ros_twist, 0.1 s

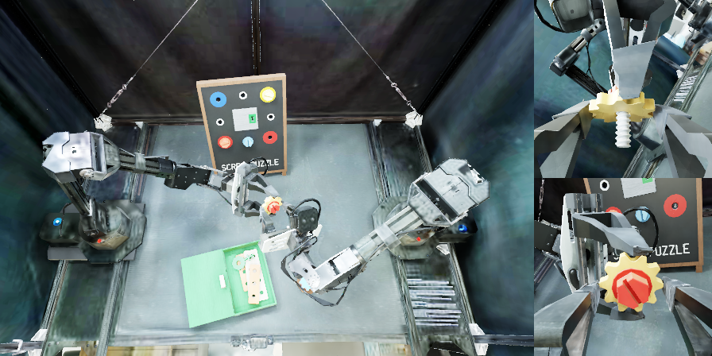R -12 -40 243, 88 40 -26, 32 -90 -29, 53. L -4 -40 242, -43 -89 15, -52 10 -85, 52. Camera -286 -20 962, 44 -1 -90, -1 -100 0

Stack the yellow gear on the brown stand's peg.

right_twist: {linear: {x: 0.000, y: 0.000, z: 0.000}, angular: {x: 0.00, y: 0.00, z: 0.00}}
right_gripper: {position: 0.017}
left_twist: {linear: {x: -0.008, y: -0.002, z: 0.000}, angular: {x: 0.00, y: 0.00, z: 0.00}}
left_gripper: {position: 0.011}
